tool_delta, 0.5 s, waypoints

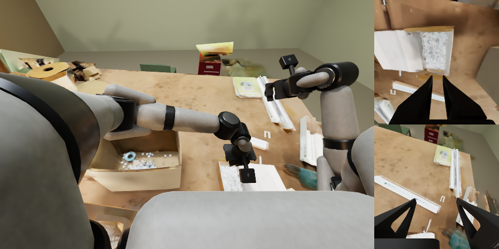R 366 315 492, 12 65 75, 98 -21 2, 89. L 185 511 279, 0 100 2, -100 0 -2, 22. Base. Camera 659, 0 72 70, 100 0 0

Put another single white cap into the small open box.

R500500500500500500500 L480551410500497500501 B500500500
